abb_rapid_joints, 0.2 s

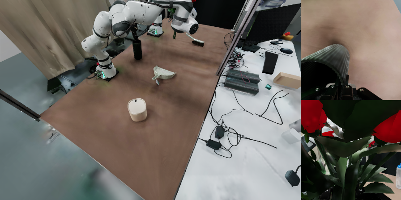R joints -4 45 47 -75 57 93 -106, 461 14 469, -66 75 0, 75 66 0, 32. L joints -41 32 -50 -102 28 120 26, 71 -112 191, -1 0 -100, -80 60 1, 8. Camera 887 -1142 830, -33 51 -79, 86 51 -3
T_ROB_R: MoveAbsJ [-3.8,45.4,46.8,-75.0,56.9,93.2,-105.7], vmax, fine, tool0;
T_ROB_R: g_MoveTo 31.8;
T_ROB_L: MoveAbsJ [-40.9,32.0,-50.3,-102.1,27.6,120.4,25.9], vmax, fine, tool0;
T_ROB_L: g_MoveTo 7.8;

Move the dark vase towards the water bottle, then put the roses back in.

T_ROB_R: g_MoveTo 0.4;
T_ROB_L: MoveAbsJ [-31.6,22.0,-54.7,-109.4,21.3,120.2,29.2], vmax, fine, tool0;
T_ROB_L: g_MoveTo 0.1;
